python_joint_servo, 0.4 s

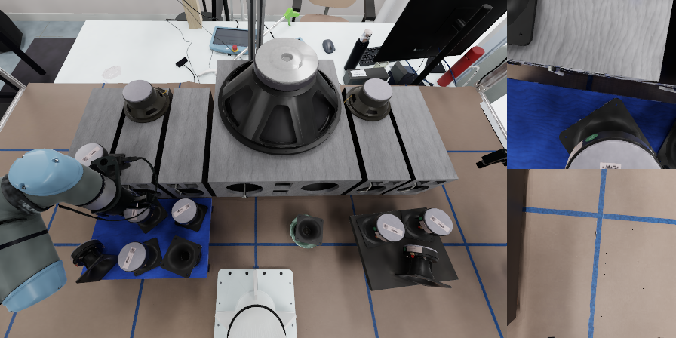R joints 87 -98 99 -86 133 2, 443 -808 186, 0 -3 -100, 7 -100 3, 88. L joints -33 -88 -136 -86 -112 -78, 294 352 196, 0 1 -100, 21 -98 -1, 82. Camera 165 11 811, 39 -1 -92, -1 -100 1
right.servo_j([1.511, -1.702, 1.721, -1.497, 2.319, 0.039])
right.gripper.move(0.088)
left.servo_j([-0.580, -1.544, -2.381, -1.506, -1.953, -1.353])
left.gripper.move(0.082)

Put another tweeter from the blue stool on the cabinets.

left.servo_j([-0.728, -1.680, -2.584, -1.118, -2.054, -1.615])
left.gripper.move(0.041)
